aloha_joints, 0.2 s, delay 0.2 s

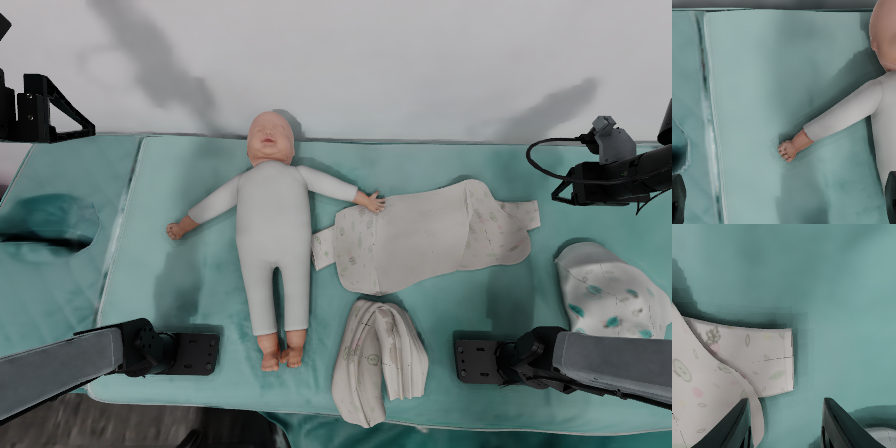R joints -24 89 65 -53 -6 -25, 297 -436 106, 25 1 -97, 1 -100 -1, 35. L joints 13 77 97 -85 6 12, 271 364 303, 43 -1 -90, -1 -100 1, 98. Camera 48 -3 560, 37 2 -93, 2 -100 -1
[0.229, 1.350, 1.699, -1.485, 0.110, 0.214, 1.00, -0.428, 1.557, 1.130, -0.916, -0.111, -0.431, 0.36]

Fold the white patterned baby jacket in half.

[0.229, 1.350, 1.699, -1.485, 0.110, 0.214, 1.00, -0.431, 1.572, 1.095, -0.868, -0.108, -0.431, 0.35]
